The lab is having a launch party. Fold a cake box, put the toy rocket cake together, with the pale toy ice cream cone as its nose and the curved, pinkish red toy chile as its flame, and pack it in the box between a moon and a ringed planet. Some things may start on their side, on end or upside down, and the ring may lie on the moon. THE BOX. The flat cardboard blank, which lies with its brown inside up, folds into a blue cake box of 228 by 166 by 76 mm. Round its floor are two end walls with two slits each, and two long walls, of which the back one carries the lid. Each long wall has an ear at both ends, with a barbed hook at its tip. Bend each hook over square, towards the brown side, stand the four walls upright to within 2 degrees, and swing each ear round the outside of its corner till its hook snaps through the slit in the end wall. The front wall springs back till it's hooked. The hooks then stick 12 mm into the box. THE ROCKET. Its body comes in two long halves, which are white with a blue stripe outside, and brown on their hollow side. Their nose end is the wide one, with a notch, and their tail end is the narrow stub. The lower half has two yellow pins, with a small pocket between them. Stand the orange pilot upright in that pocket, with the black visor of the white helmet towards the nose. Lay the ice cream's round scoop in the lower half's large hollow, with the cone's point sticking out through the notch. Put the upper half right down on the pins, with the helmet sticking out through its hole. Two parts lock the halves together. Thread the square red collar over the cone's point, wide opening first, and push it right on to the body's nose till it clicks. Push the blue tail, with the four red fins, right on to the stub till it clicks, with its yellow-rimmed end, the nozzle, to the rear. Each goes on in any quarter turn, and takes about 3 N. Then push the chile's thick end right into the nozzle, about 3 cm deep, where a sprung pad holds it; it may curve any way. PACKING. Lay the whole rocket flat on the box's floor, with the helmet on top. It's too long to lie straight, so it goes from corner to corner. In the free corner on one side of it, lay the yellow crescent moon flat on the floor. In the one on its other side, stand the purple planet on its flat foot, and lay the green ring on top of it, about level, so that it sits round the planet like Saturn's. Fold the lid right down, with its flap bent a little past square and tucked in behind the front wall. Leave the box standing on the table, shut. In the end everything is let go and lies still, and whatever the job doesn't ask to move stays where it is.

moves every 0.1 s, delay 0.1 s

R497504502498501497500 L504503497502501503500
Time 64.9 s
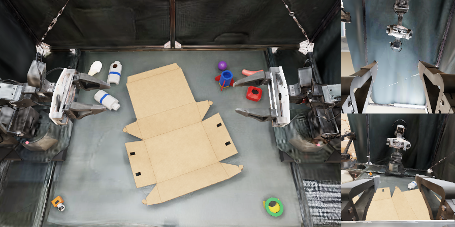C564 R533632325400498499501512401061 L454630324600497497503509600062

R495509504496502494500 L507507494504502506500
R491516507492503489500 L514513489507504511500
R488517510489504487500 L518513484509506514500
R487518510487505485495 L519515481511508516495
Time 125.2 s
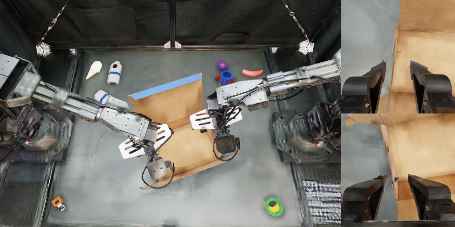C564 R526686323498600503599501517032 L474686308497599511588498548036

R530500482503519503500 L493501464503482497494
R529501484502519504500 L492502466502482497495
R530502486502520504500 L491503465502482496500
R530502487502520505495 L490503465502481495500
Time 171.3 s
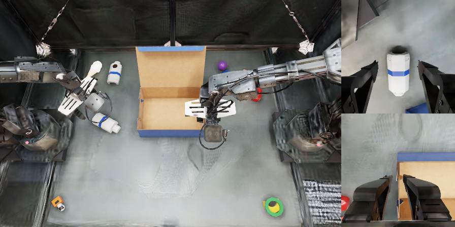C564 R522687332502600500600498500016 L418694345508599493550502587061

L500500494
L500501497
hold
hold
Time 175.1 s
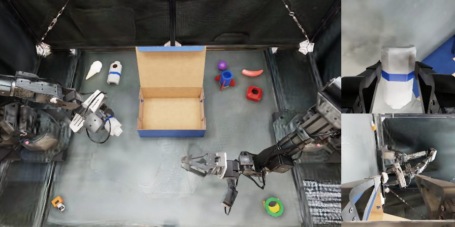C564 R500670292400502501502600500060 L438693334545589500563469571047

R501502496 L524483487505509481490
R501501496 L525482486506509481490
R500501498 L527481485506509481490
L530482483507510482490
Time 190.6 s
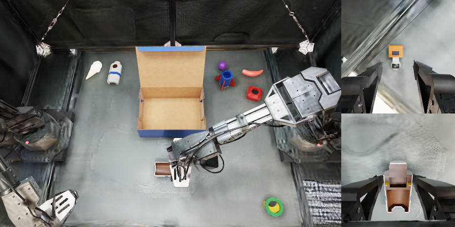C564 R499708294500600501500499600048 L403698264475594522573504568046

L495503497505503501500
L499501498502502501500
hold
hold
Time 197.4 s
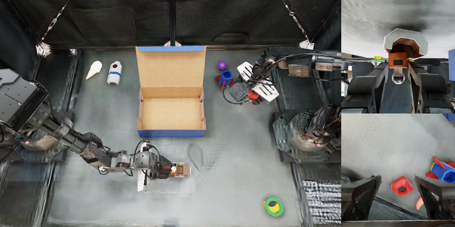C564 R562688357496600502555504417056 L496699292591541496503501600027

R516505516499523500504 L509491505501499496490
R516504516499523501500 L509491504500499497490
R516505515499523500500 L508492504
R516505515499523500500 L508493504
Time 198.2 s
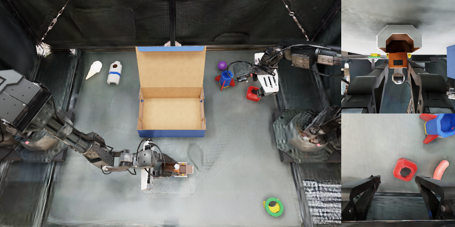C564 R573690367497600502506502400059 L499698294592539498502500600027

R510506512498516499500
R507504511499513500500
R506503511499512500500
R506503511499512500500
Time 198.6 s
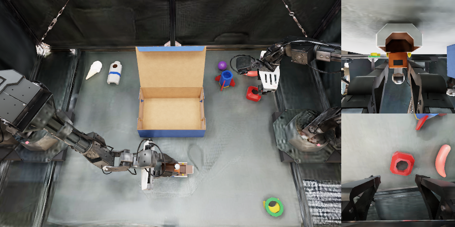C564 R577692369499600500488500401059 L499698294592538498502500600027

R506503511499511500500
R503502509500509500500
R503501510500509500500
R503501510500509500500
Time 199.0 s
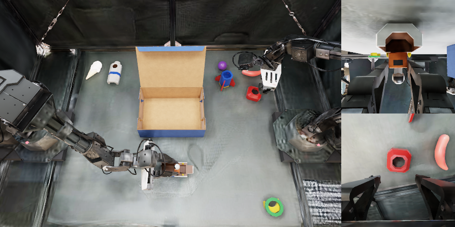C564 R579693371500600499477499403059 L499698294592538498502500600027

R503501511500508500500
R501500509500506500500
R500500507500504500500
R499500507
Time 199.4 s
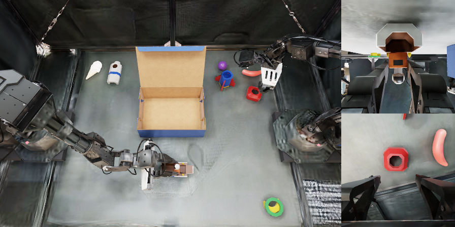C564 R580694372500600498471499404059 L499698294592538498502500600027

R499500506
R500499506
R500499506
R500500505
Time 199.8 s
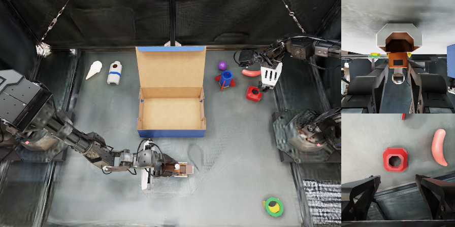C564 R580694372500600498470498405059 L499698294592538498502500600027

R500500503
hold
hold
hold
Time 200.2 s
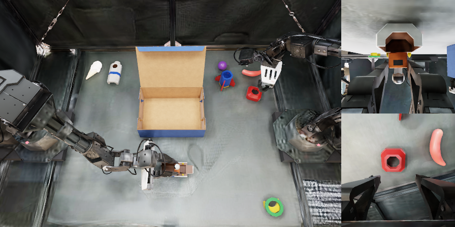C564 R580694373500600498469499405059 L499698294592538498502500600027

hold
L503499500
L506499500
L508499500
L510499500
L510501499500501501490
L507503500
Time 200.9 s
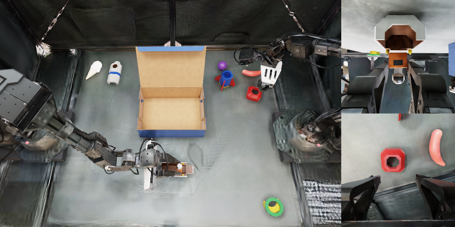C564 R580693373500600499469499405059 L502697294593538498502501600027

L506506501
L506506500
L505505499
L503505500
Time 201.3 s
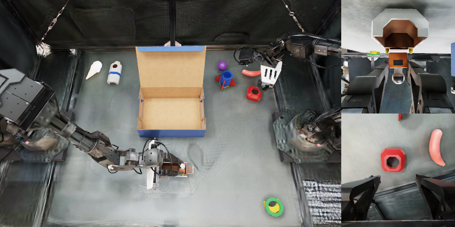C564 R580693374500600499469499405059 L504697294592538497502502600027

L501506500
L501505500
L501505500
L501504500
L500503500
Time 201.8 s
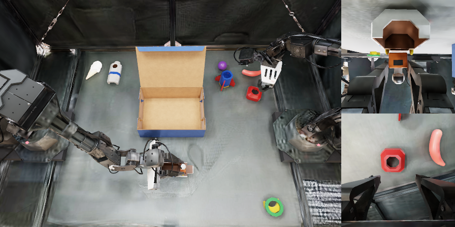C564 R580693374500600499469499405059 L504697294592538497502501600027

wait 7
L500501500
L500501500
L500503500
L500505501
L500505500
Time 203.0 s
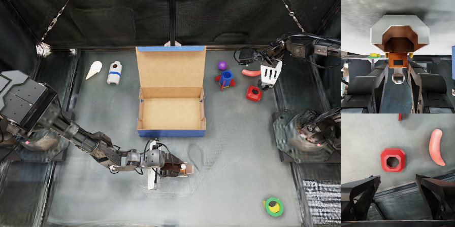C564 R580693374500600499469499405059 L504699294592539497503501600027

L500503500
L500503500
hold
L499502500
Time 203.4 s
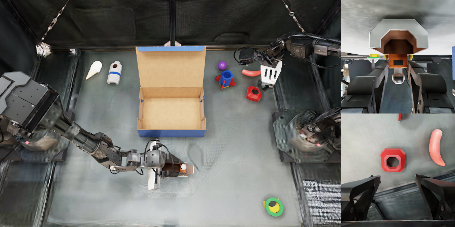C564 R580693374500600499469499405059 L505699294592539497503500600027

hold
L499502500
L499502500
L499502501
hold
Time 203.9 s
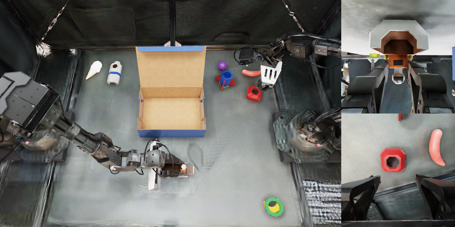C564 R580693374500600499469499405059 L505699294592538497503501600027

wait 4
L499502500
hold
hold
L499502500500500501514
hold
hold
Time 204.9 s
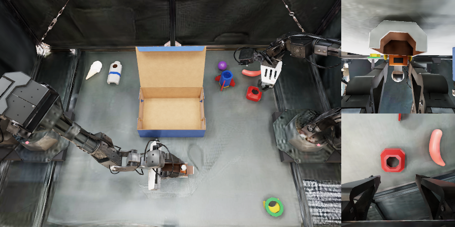C564 R580693374500600499469499405060 L504700294592539497503501600034

L500498500500500500492
L501497499500500499491
L500498499500500500495
L500497499
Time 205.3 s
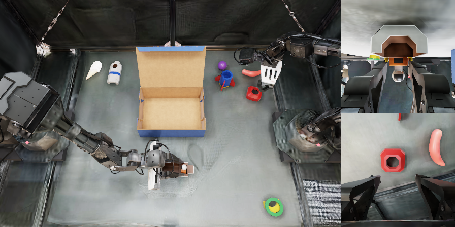C564 R580693374500600499469499405060 L504700294592540497502501600032

L500498499
L500497499
L501497499
L501496499
L501494499
L500492499
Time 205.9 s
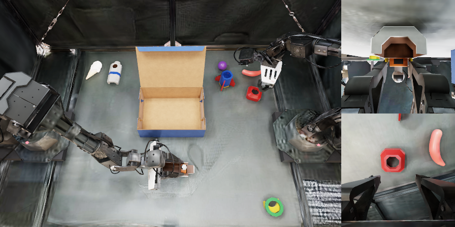C564 R580693374500600499469499405060 L504700294592540498502501600032

L500485500
L500478500
L495474507500500501500
L490472513499500503500
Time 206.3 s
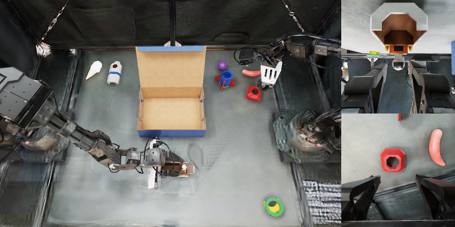C564 R580693374500600499469499405060 L504694294592540497503501600032

L482479522499499505500
L477486530499499507500
L475492531499499508500
L474494531499499508500
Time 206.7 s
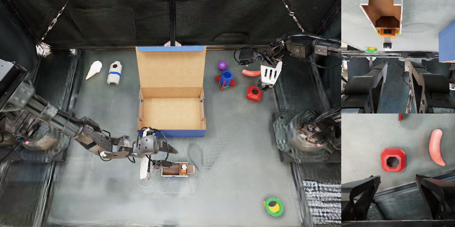C564 R580693374500600499469499405060 L498687300589545497503503600032

L473496532499498508500
L474497532499498508500
L473498532499497508500
L472498532499497508500
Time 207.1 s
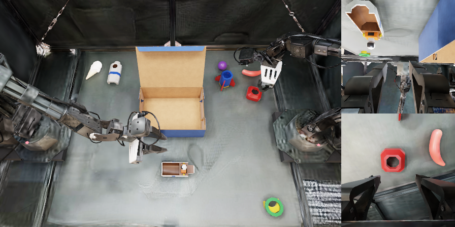C564 R580693374500600499469499405060 L489683311585552498500504600032

L471499531499496507500
L470502531500496508500
L470503531500496508500
L470504531499496508500
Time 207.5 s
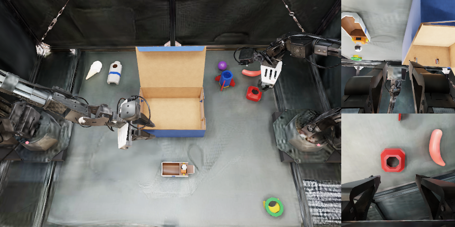C564 R580693374500600499469499405060 L479681322581559500496505600032

L472504532500495508500
L472505533500493508500
L472505533499492508500
L471505532499492508500
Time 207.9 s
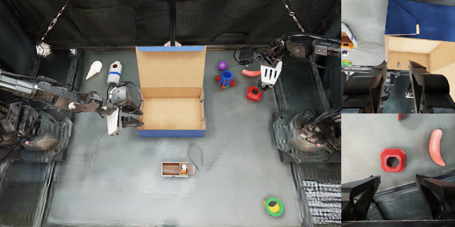C564 R580693374500600499469499405060 L469680333577564505489505599032

L470506531499492509500
L469507530499492509500
L469508530499491510500
L470510531498490510500
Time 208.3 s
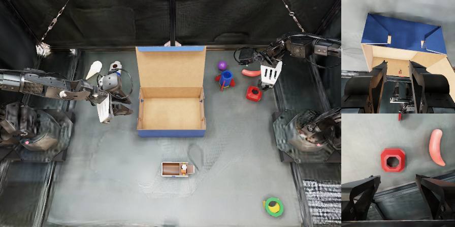C564 R580693374500600499469499405060 L459680343571570511480505598032

L472510531498490510500
L472510532498489511500
L471511531497489512500
L474509531497490511500
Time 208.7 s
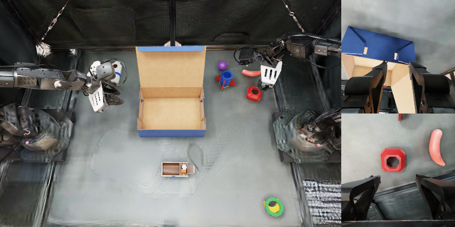C564 R580693374500600499469499405060 L448682354561578518468503595032

L474506531496489510500
L473504531496488510500
L474505527497489509500
L475506529495489510504
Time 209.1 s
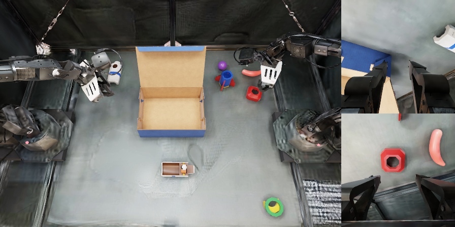C564 R580693374500600499469499405060 L438684363548585522456502590032

L476507531494488511500
L481506526494490510500
L480508526493491510500
L478509528491490511500
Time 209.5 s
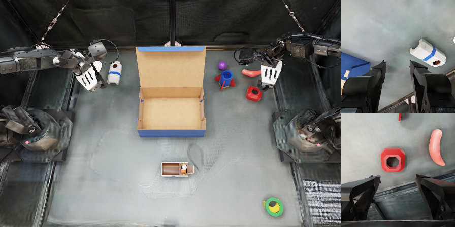C564 R580693374500600499469499405060 L430685372536591522445501583035

L481508525493491509500
L479508525493490510500
L476509525491490511500
L479508523492491509500
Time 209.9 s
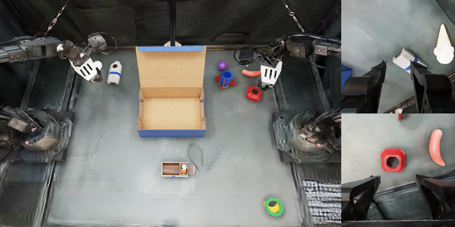C564 R580693374500600499469499405060 L423687380523596518437501577035

L477509524491490509500
L476510526490490509500
L479509523492491508500
L481509521492492507500
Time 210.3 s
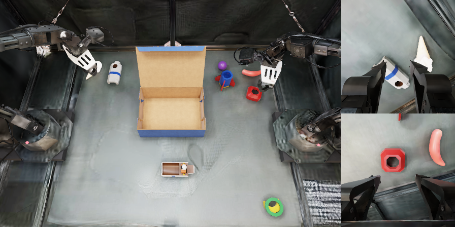C564 R580693374500600499469499405060 L414689388512599510429501570035

L485509519492494507500
L485510518492494506500
L486509515493494505500
L489507513495495504500
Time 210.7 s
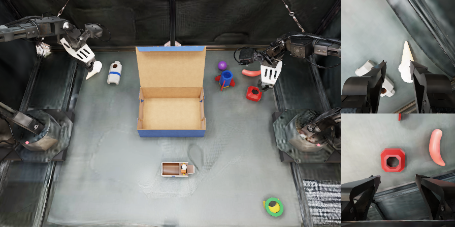C564 R580693374500600499469499405060 L409692393504600503424502565035

L491506510496496504500
L492505509496497503500
L493505508496496503500
L492506508496496502500
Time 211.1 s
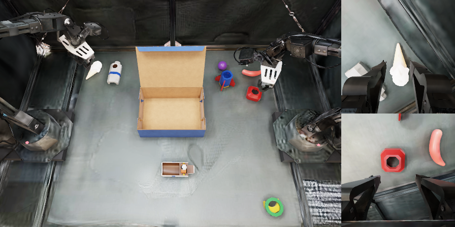C564 R580693374500600499469499405060 L406693396500600498422501563035

L493505508497497502500
L493504508497497502500
L496504505498498502500
L499503504
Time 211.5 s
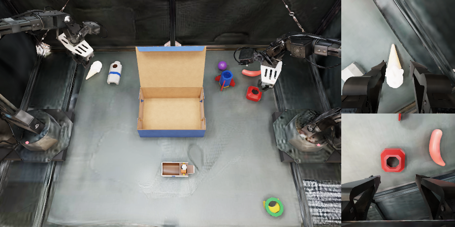C564 R580693374500600499469499405060 L404694398499600496421502561035

L499503503
L500503502
L500503502
L500503502
